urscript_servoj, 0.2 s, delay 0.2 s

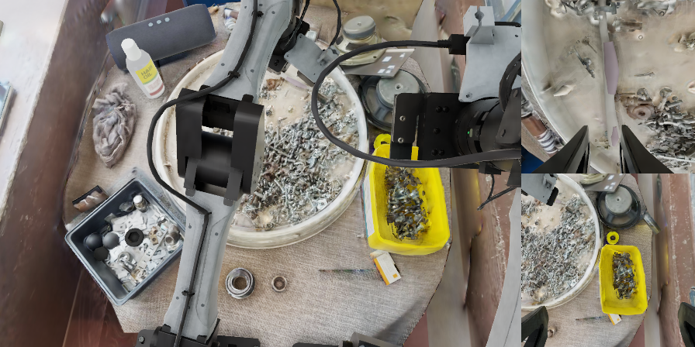R joints -13 76 97 -84 -6 -12, 271 -170 317, 47 0 -88, 1 -100 1, 98. L joints -11 148 142 -73 0 109, 534 23 71, 21 -3 -98, -85 49 -20, 26. Camera 58 1 718, 35 6 -93, 8 -100 -4
servoj([-0.2295, 1.3276, 1.7013, -1.4627, -0.1006, -0.2108]) # right
rq_move(0) # right
servoj([-0.1945, 2.5760, 2.4808, -1.2658, -0.0041, 1.8968]) # left
rq_move(188) # left

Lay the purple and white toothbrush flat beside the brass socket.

servoj([-0.1989, 2.6197, 2.4951, -1.2513, -0.0049, 1.8770]) # left
rq_move(191) # left
